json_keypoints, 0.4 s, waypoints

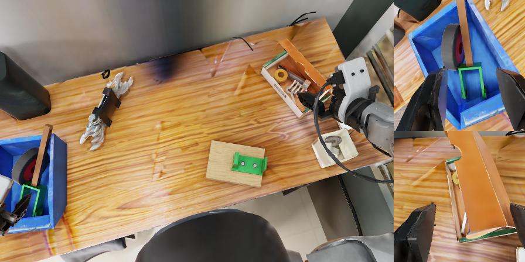R 301 -301 94, 77 20 -60, 15 -98 -13, 70. L 247 305 128, 61 -20 -77, -58 -78 -25, 46. Camera 87 15 698, 30 -8 -95, -27 -96 0
{"right": {"points": [208.0, -324.5, 166.4, 294.2, -256.5, 100.1, 307.3, -345.1, 87.9]}, "left": {"points": [174.5, 329.4, 219.9, 228.0, 279.3, 119.2, 266.3, 330.7, 135.8]}}

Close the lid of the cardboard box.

{"right": {"points": [207.6, -308.6, 158.2, 285.0, -238.6, 83.6, 304.1, -326.6, 75.7]}, "left": {"points": [174.4, 329.4, 219.8, 228.0, 279.5, 119.2, 266.0, 330.5, 135.7]}}
